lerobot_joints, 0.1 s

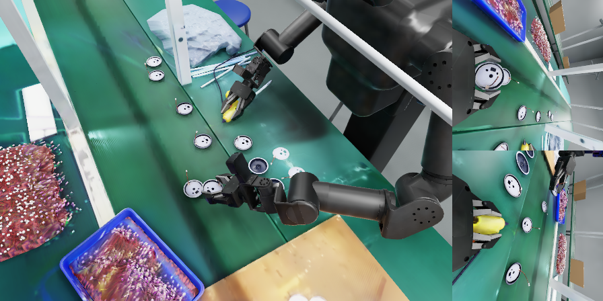R joints 52 -22 -9 -113 -13 2 15, 231 -300 21, 77 27 -57, 33 -94 1, 41. L joints -15 27 -44 -96 9 22 -21, 442 -25 67, 47 -73 -50, -87 -47 -13, 66. Camera 644 456 963, -27 -52 -81, -88 48 -1
{"right_j1.pos": 51.8, "right_j2.pos": -22.1, "right_j3.pos": -8.6, "right_j4.pos": -113.1, "right_j5.pos": -13.3, "right_j6.pos": 1.9, "right_j7.pos": 15.1, "right_grip.pos": 39, "left_j1.pos": -14.9, "left_j2.pos": 26.5, "left_j3.pos": -43.9, "left_j4.pos": -95.9, "left_j5.pos": 8.5, "left_j6.pos": 21.7, "left_j7.pos": -20.6, "left_grip.pos": 62}

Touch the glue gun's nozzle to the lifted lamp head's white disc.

{"right_j1.pos": 51.8, "right_j2.pos": -22.1, "right_j3.pos": -8.6, "right_j4.pos": -113.2, "right_j5.pos": -13.3, "right_j6.pos": 2.0, "right_j7.pos": 15.1, "right_grip.pos": 33, "left_j1.pos": -14.9, "left_j2.pos": 26.5, "left_j3.pos": -43.9, "left_j4.pos": -95.9, "left_j5.pos": 8.5, "left_j6.pos": 21.7, "left_j7.pos": -20.6, "left_grip.pos": 53}
